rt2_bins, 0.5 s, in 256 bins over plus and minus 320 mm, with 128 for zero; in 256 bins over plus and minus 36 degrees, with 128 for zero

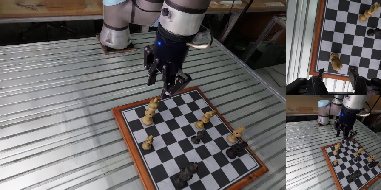R 478 -59 179, 0 0 -100, 98 17 0, 52. Camera 722 -272 500, -55 39 -74, 42 89 16

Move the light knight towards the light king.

0 133 135 126 128 128 123 107
